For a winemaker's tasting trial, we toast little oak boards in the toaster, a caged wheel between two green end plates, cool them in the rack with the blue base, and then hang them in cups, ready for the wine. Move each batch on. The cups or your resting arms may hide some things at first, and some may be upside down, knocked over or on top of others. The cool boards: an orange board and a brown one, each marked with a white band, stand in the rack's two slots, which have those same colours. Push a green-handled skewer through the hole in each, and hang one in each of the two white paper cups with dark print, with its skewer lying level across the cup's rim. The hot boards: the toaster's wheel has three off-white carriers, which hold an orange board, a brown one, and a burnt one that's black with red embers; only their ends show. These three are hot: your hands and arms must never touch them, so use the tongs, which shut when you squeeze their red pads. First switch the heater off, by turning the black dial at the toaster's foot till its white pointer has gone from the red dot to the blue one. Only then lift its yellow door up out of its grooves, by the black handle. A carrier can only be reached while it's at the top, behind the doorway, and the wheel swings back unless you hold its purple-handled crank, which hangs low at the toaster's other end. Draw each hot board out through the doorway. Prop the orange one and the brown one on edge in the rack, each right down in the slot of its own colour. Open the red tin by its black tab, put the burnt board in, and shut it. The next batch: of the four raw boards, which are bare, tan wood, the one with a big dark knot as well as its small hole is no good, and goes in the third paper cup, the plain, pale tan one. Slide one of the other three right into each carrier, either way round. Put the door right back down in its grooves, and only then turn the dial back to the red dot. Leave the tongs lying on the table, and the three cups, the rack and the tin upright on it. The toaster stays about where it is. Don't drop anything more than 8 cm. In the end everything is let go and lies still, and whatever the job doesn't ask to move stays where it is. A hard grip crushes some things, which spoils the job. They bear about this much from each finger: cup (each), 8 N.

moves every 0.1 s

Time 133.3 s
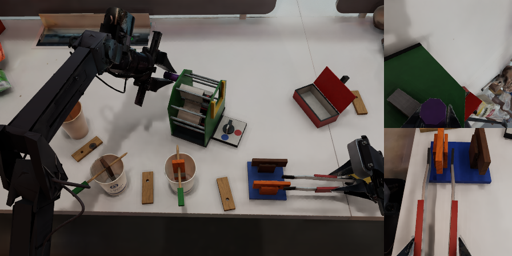C555 R572668326421561504506500600033 L484648391560572536532438571018

R510472502499501500500 L505506506497500499490
R496476511499504500500 L504505503
R481483518499506500500 L502503498
R475488522500508501500 L501501496
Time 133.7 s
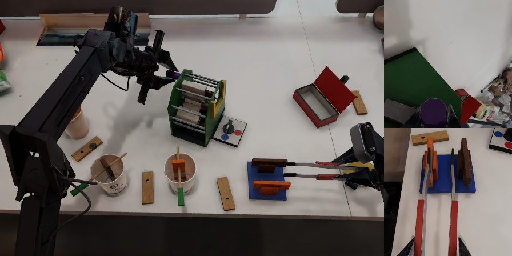C555 R572660329422562506509501600033 L486650394560572536532438571018

R475488527501509501500 L501501496
R476489528500510501500 L501501496
R476490528500510501500 L501501496
R475488529501510501500 L501501496
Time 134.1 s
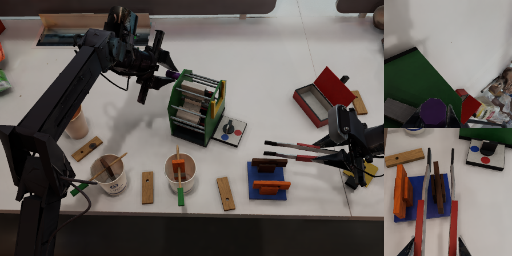C555 R561656339423562515521501598033 L485650393560572536532438571018

R475487530501511501500 L501501496
R476488529501510501500 L501501497
R477489529501510501495 L501501497
R478490529501510500505 L501501497
